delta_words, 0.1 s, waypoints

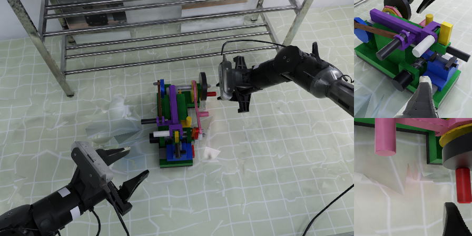R 122 606 414, -52 81 28, -6 -36 93, 29. L -87 523 181, 69 38 62, 66 2 -75, 59. Camera 676, 0 88 48, 100 0 0

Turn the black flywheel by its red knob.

R left 3 down 4 away 1 ccw 1 close 1 L right 0 tipaway 0 open 1
